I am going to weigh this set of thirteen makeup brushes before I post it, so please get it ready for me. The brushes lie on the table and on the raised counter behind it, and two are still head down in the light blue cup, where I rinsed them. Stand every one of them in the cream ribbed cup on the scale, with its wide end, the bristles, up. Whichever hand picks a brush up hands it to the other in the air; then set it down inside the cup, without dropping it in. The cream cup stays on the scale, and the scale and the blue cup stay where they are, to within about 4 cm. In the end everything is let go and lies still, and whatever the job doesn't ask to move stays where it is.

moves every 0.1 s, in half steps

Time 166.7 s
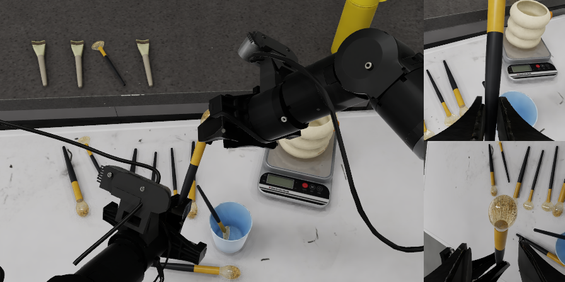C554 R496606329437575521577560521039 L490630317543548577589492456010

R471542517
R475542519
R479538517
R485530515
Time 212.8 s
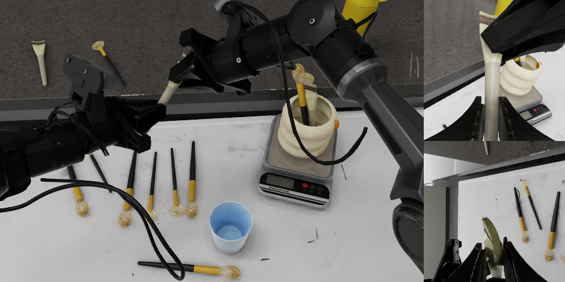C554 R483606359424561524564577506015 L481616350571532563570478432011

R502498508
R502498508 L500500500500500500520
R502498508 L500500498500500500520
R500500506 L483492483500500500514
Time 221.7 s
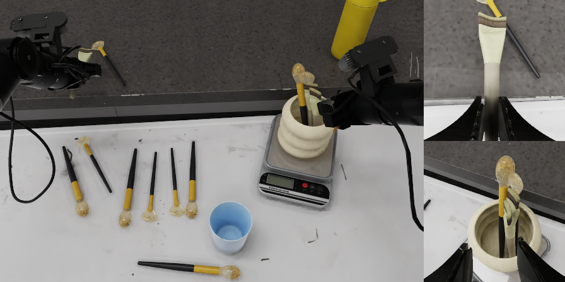C554 R546627362467568565590503543037 L435639389508578562599490500011

R453480428473494523500 L564482463504520490490
R447472431477496527500 L564482463505520488490
R443468433477496529500 L562486461505518488490
R437462437477498531500 L566484461507518488490
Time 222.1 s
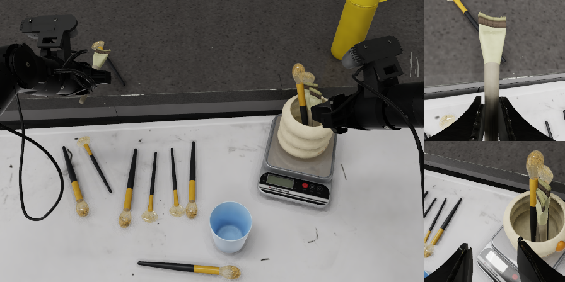C554 R540619352458569559589519541037 L445633381518575563598487487011

R435458439476498533500 L568484461509518488490
R436456445480498533500 L566486463506518490490
R434450451480496535500 L568486459508520490490
R430448453478496539500 L570484455509520488490
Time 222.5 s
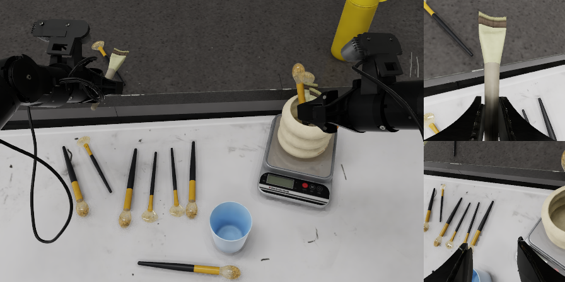C554 R531610345448566555585537537037 L454629373526571565596487476011

R438458461478494533500 L562490463507516488490
R436464465476494533500 L562490461507516488490
R431468467474492535500 L566488457507516488490
R439474471477492531500 L558494465504514490490
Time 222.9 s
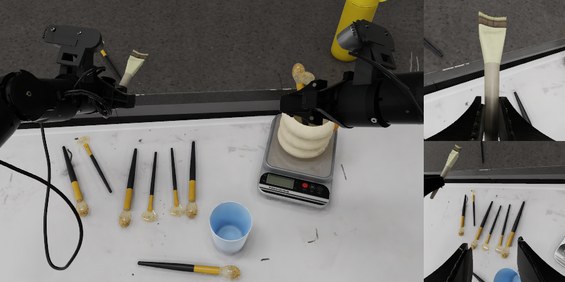C554 R524603341438561550578553532037 L462624365535566567593487465011

R437482477475490531500 L560492461506514490490
R435488481470490533500 L562494455506516490490
R441496485471488529500 L556500461504514490490
R438508491467488526500 L558498459505514488490
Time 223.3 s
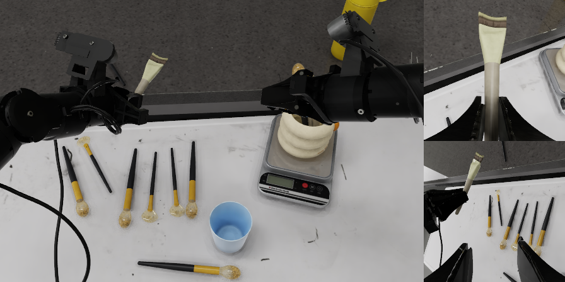C554 R517598340430556545570566527037 L470620357542560568589488456011

R436516495463486528500 L558498453505514488490
R442516493467488524500 L552504458502512490490
R440522493465486524500 L550504454502512490490
R438524493463486524500 L550506448502514490490
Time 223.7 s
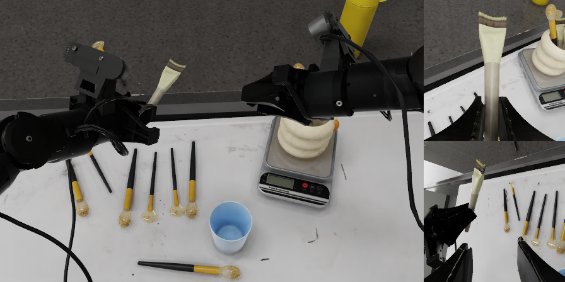C554 R511600342425554537563575519037 L476616349548555568585489449011

R444522491467486522500 L546510454500512490490
R451520486469486521500 L542514458498510492490
R457514482473486519500 L534518464496508492490
R461508482475486517500 L530522467496506494490
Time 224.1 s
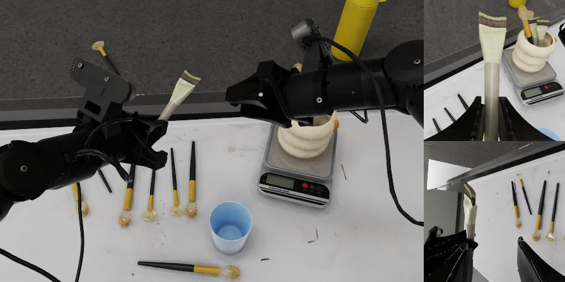C554 R505604345420552531557582509037 L482614340554551567581491442011

R463506480477484515500 L527524473494506494490
R469504477481484513500 L523524483492504494490
R471500473483484513500 L519528489492502494490
R473498473485486513500 L516530491490502496490
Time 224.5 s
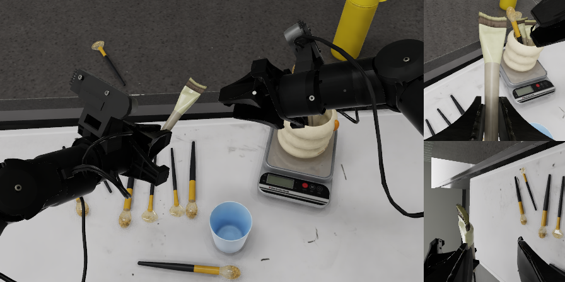C554 R503605345419551527555584505037 L483613335557548567579492439011

R473496471485486511500 L516532491490502496490
R473496471485484511500 L516532491490502496490
R473496471485484511500 L516532491490502496490
R473496471483484513500 L516532491490502496490
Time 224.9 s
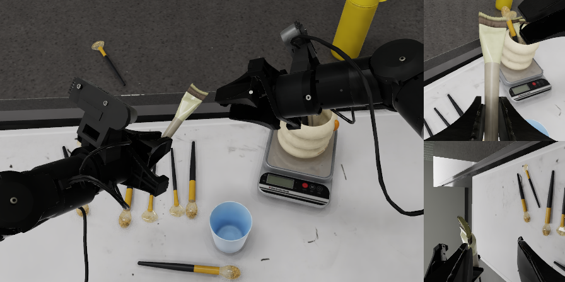C554 R502605345418551525553585503037 L484613332558546567578492438011

R477496471485486511500 L516532497488502497490
R479496473487486511500 L514532503488500497490
R481496473490486510500 L514532507486500497490
R481496473490486510500 L514532507486500497490
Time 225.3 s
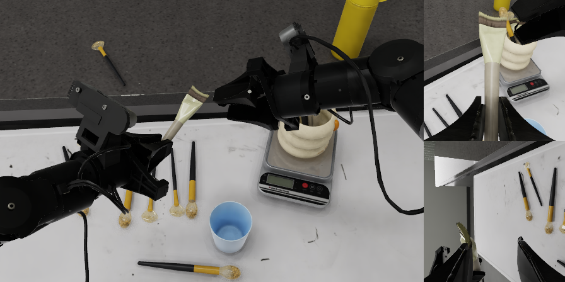C554 R501605345417550524552585501037 L484613331558545567578492438011

R481496473490486510500 L514534507486500497490
R485496475492488508500 L514534507486500497490
R491496482496490506500 L514532507488500497490
R494496490498494502500 L510524504490500500490
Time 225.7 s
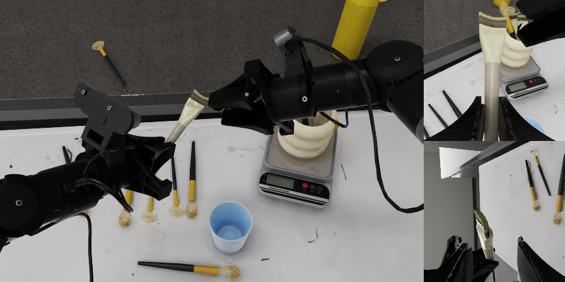C554 R499604342414548518549587500037 L485616331558548566578489438011

R498500496 L506512502
R500500498 L504504500
hold
hold
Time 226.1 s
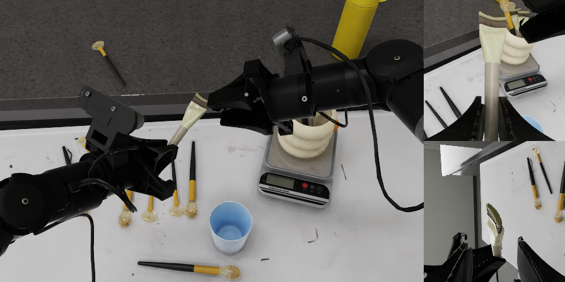C554 R499604342414548517548587501037 L486617331558549565578488439011

hold
hold
hold
hold
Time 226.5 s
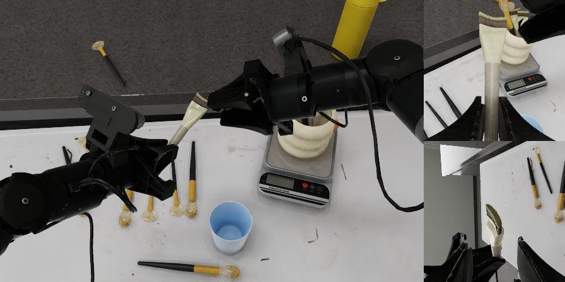C554 R499604342414548517548587501037 L486617331558549565578488439011

R484510503
R466516508
R459520512
R461518516
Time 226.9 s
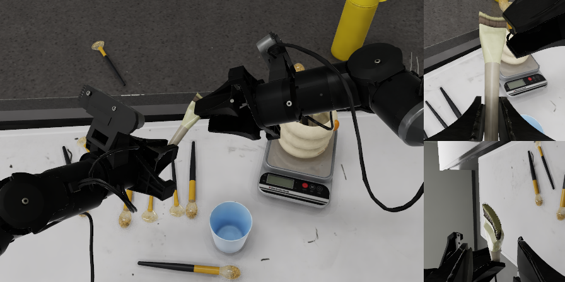C554 R494607341414549514549587501037 L486617331558549565578488439011

R469512517
R473506515
R483500511
R489498512
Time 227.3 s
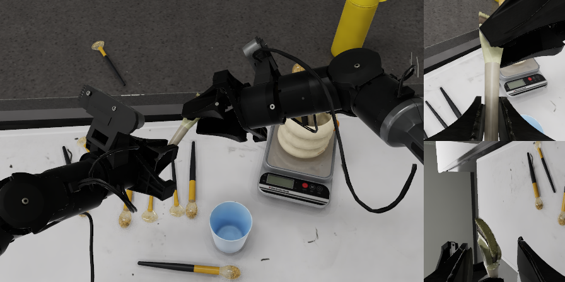C554 R490610342414549515550587500037 L486617331558549565578488439011

R494496510504502502463
R498494510504502502463
R500492510504504502479
R500496508502504500485
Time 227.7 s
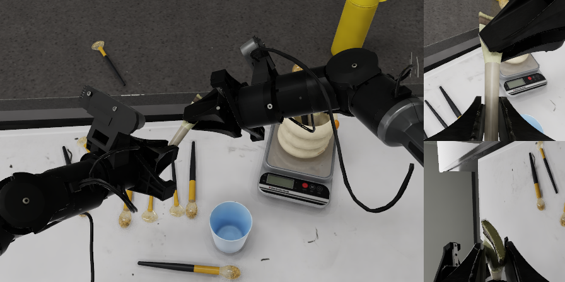C554 R489610342414548515549587501016 L486617331558549564578488439011

R500496508502502500485
R500496508502504500485
R502496508
R502498506
R502498504 L500500498500500500520
R500498504 L498500498500500500520
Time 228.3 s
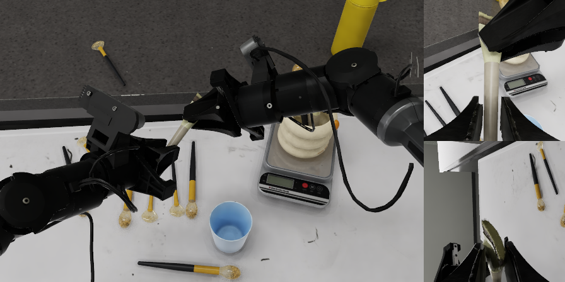C554 R489609343414548515549587501016 L486617331558549565578488439022

L483488481500500500514
L468476466
R512500503508496494490 L449468482496490500500
R524502511517496489490 L438468507490482502500
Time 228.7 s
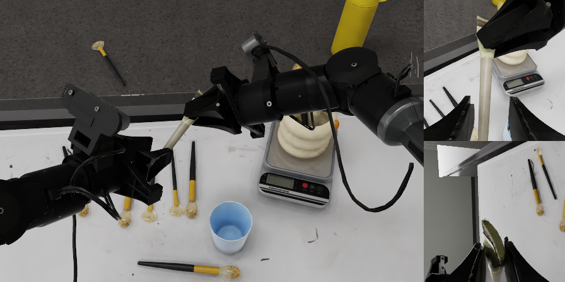C554 R489609344415549518550587502016 L481612328558549565579489439029

R539502516527494481490 L440488543484474505500
R555502521531494475490 L447502566480470507500
R543498512525494481490 L463514554484476505500
R548482510529496481490 L467534555480476507500
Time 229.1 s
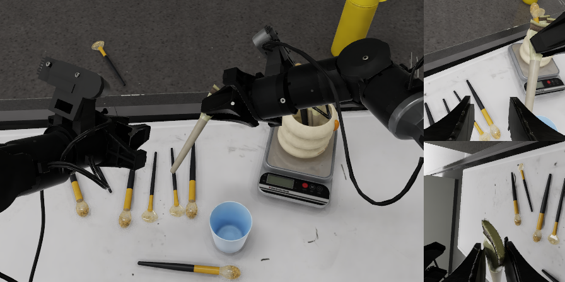C554 R496611348420555523559580513016 L474610336547556568586487451029

R555468513535496480490 L467544559478476507500
R567452519541498476490 L465552564474472509500
R575444523543500474490 L461560562473470511500
R553458516531500481490 L470544543482478507500
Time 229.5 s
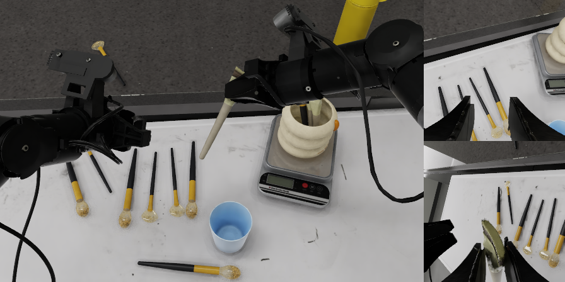C554 R505605350426558533567569529016 L470618344535568564592486465029

R553458518531502483490 L472544537484480507500
R559454523533506482490 L472548537482478509500
R551458520529506483490 L477540531486482507500
R557452523531508481490 L477546527484480509500
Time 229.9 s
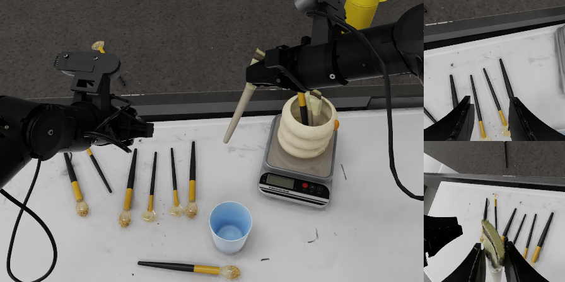C554 R511600352430559540571560536016 L468625349527575560596486474029

R563448527535510480490 L477552527481478511500
R555458525531508483490 L477542523486480509500
R561456529533510482490 L483552519483480511500
R568454537537514478490 L487560517481478511500
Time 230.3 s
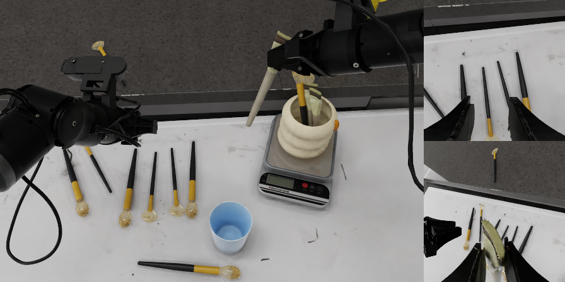C554 R519594355436558551577547543016 L466634353517583554599489487029

R557462533531512481490 L489544512488482509500
R564464541533514478490 L494554508485480511500
R572466549535516474490 L502562508483478513500
R562472545531514477490 L500550506487482511500
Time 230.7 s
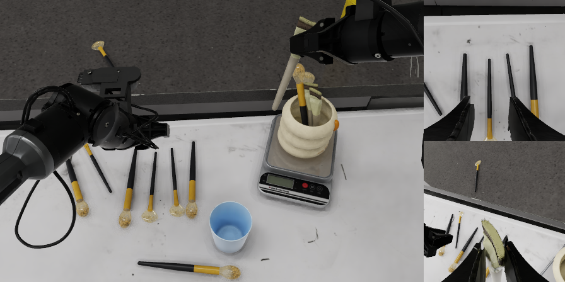C554 R527591359444558559583533546016 L467644355508588547600492499029

R564484549529514475490 L506554500487482511500
R566496553527512471490 L514556497489482512500
R562500553525512473490 L516550497491484512500
R558510553521512475490 L516546493494486510500
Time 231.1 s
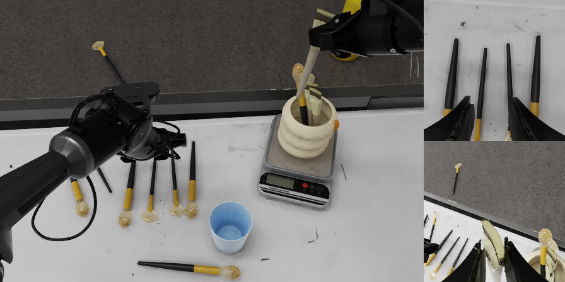C554 R534591363452558566586518547016 L473655355501591541600495507029

R550518550517510477490 L512536493496488510500
R546520546515510479490 L510526494496490508500
R542516542515508481490 L506520496498492508500
R536510536513508485490 L496512496498494508500
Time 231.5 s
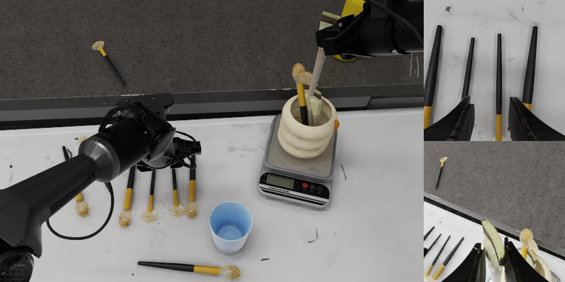C554 R537595366457560567587510548016 L478661355499592538599496511029

R534506534513510487490 L492508496500496508500
R535504532513510487490 L488506497500496508500
R535502530513510489490 L490504500502498508500
R533502528513508489490 L490504500502498508500
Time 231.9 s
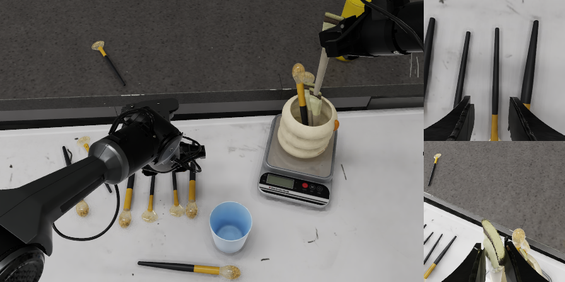C554 R539596367459560568588506548016 L479664354498593537599497513029

R533502528513508489490 L492502502502498508500
R535502530511510486490 L492502502502498506500
R533500528511510488490 L490496502504498506500
R529498525510510490490 L486492501504498506500
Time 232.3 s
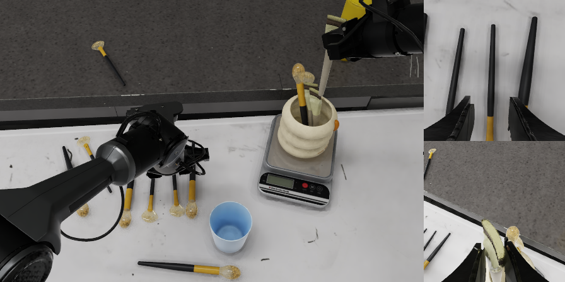C554 R540598368461561568588503548016 L481666354498593537599497513029

R525492525512510495490 L484488501504498506500
R523492523512510495490 L482488501504500508500
R523492523510508494490 L482488501504500508500
R523492523510508494490 L482486501504500506500
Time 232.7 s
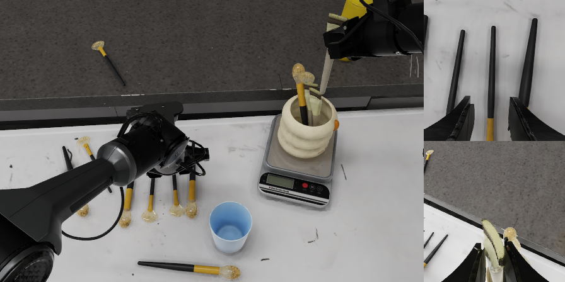C554 R541597369462561570588502547016 L480666355497593537599498513029

R519494519508508494490 L484488499
R513494515508506496490 L486490495
R508496508 L488492495
R502498502 L492496498
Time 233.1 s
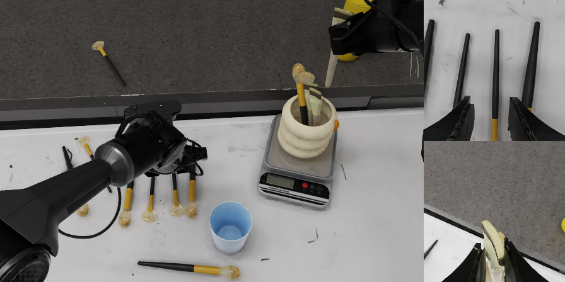C554 R543597371465559573590498544016 L479665355496592539599499513029

L494498498
L496500498
hold
hold
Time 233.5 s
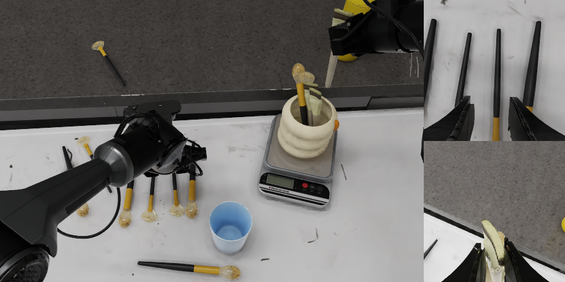C554 R543597371465559573590498544016 L479665354495592538599499513029

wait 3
R502528498500500498508 L504520508
R502558496 L505538518
R502558496498498500500 L507542520
R498558498 L509548524
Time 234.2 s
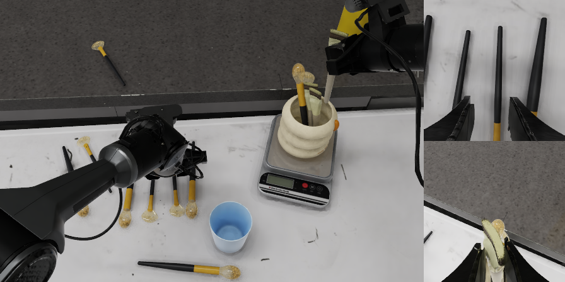C554 R544607371466561572590498544016 L479669355495593537599500513029

R496560500500500500500 L511546527
R498548500 L509532522
R496550500 L509528520
R492556502498498502500 L507526520
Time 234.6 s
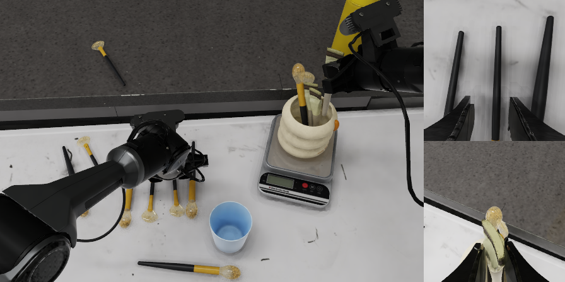C554 R545615371467561572590497543016 L479675357494593537599501513029

R490564502 L507526520
R490568502 L507524518
R490566500496496500500 L507520516
R490562500494496500500 L507516514
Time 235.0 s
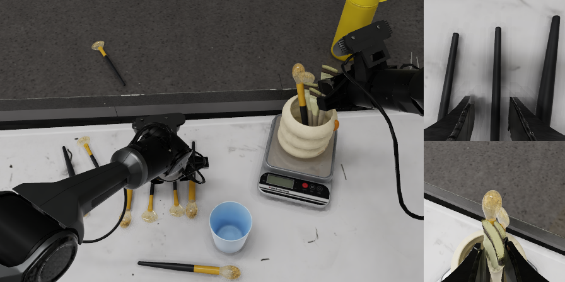C554 R545626371468561573590496543016 L479679358494593537599501513029

R490554498494496500500 L505510512502500498470
R486550495494496502500 L505506512502500498471
R486546495494496502500 L506506508502500498485
R484542495494496502500 L506506508502500498494
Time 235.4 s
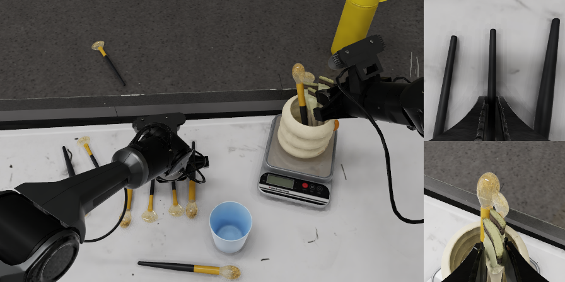C554 R546632372469561573591496542016 L479679359494593537599501513006

R484538493494494502500 L504480498502500498494
R482538493494494504500 L503454488502500498494
R484538491494494504500 L496436490496490492494
R484540491492494504500 L490424494491480486494
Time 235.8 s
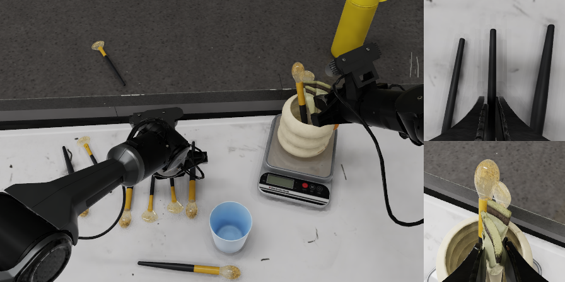C554 R546637372470561573591495542015 L479673359495593537599499516006

R482530489492492504514 L494444508489474475494
R482520489492492504512 L497464520487470469494
R489496475494492504505 L503482526490470465494
R496478460494492504500 L509496528490470463494
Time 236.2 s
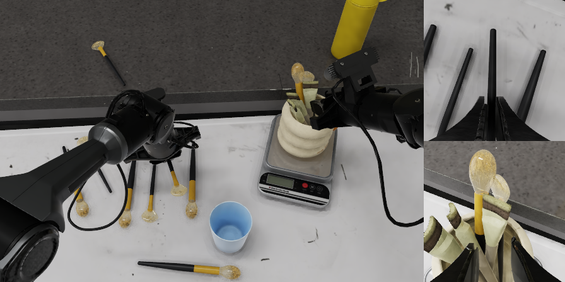C554 R546638372470562573591495542027 L478667362502595533594487531006

R502464448494492504511 L513506527490468463494
R505456442494492504511 L517506527490468461494
R499458438496488502505 L523500525492468462494
R495462436496484498500 L527494523492468460494
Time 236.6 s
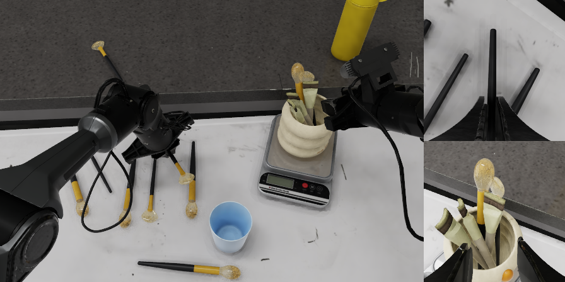C554 R550630365470561574591494542037 L478668366514595528582473551006

R481470433498478496500 L533488522492468458494
R469478431500476496500 L539482522492468456494
R457486430502472498500 L543476518492470456494
R449492432504470500500 L547470514492470454494
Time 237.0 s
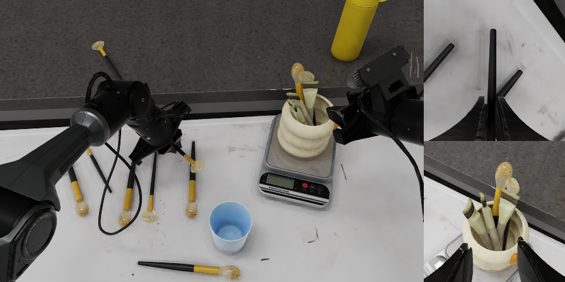C554 R548624356467558574586487549037 L482667369527592527566462565006

R439490435504470504500 L554460506490472453494
R435488437504470506500 L560452501488474451494
R431486437504472510500 L566440491486476449494
R429484439503472512500 L573430485484478449494
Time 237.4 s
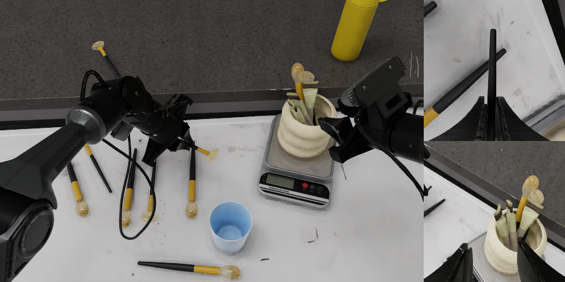C554 R542620348459552575581483556037 L489663368542587524547456576006

R433482443503474514500 L575418475484482449494
R434478447505474514500 L576410467482484451494
R444486457501476512500 L564422469486490459494
R446486461501478512500 L564424461484494461494
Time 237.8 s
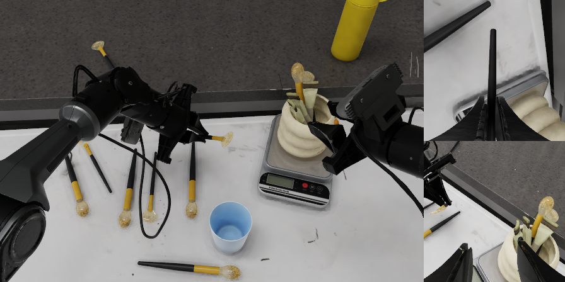C554 R537615343453545576577480560037 L496653366555580523532454583006

R446484461501478514500 L568422453482496461494
R446482461501478514500 L572418449482498459494
R446478461501478514500 L573412445482500459494
R448476464501478514500 L571408441480500459494
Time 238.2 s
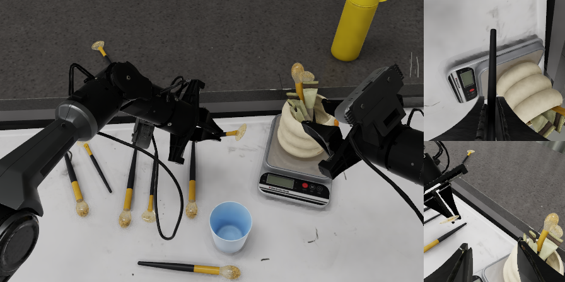C554 R533610340448539576576479562037 L504644360565573519524456587006

R448476464501476514500 L569408439480502459494
R448476462503476514500 L567404439478504457494
R448476462503476514500 L565404439478504459494
R450476462503476514500 L559408441480504461494
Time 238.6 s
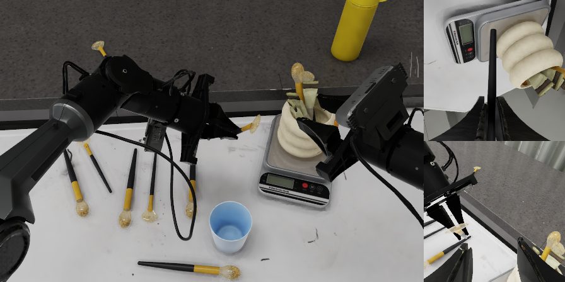C554 R530604337444531577574476563037 L510633353575565513519460589006

R455486468499478512500 L548426454483504467494
R455490468497478512500 L542432460483504469494
R457492468497478512500 L540434464483504469494
R457492468497478512500 L538434464485504469494
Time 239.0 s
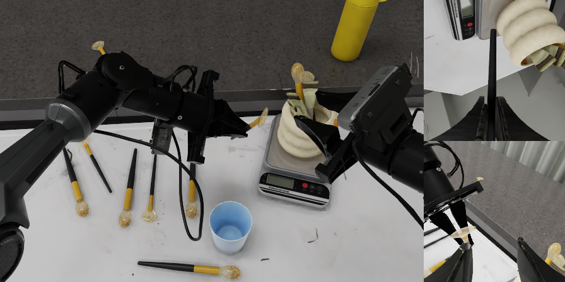C554 R528600334442526577573475564037 L514628350580559511516462591006

R457492468498478510500 L538434466487504469494
R459496470496480510500 L536438468487504471494
R461502474494480510500 L531442471487504473494
R465506478492482510500 L529446473487502473494
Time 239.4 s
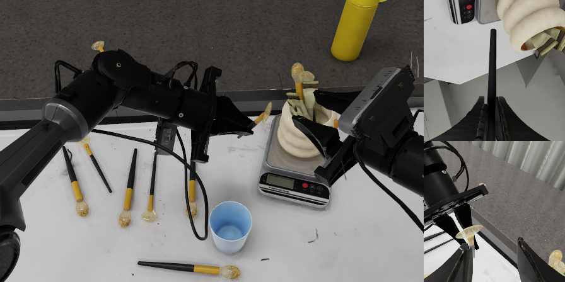C554 R527598333440524577572474564037 L515624348583555509514463592006

R467508480492482508500 L529444475487502473494
R467510482492482508500 L529444475487502473494
R467510482492482508500 L527446477487502475494
R467510482492482508500 L525450477489504477494
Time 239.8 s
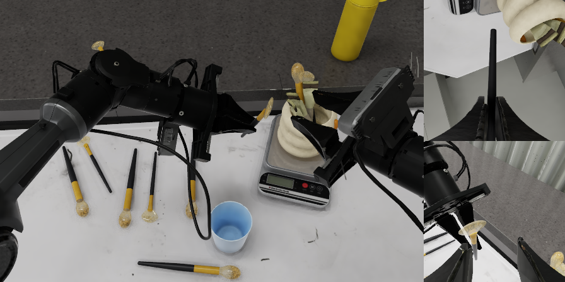C554 R527598332440523576572474565037 L516622347584553509512464592006

R471510485492484506500 L525454479489504477494
R478512489492488504500 L525454481491504480494
R486510493494492504500 L523454481491502480494
R492504496496496502500 L523456483491502480494
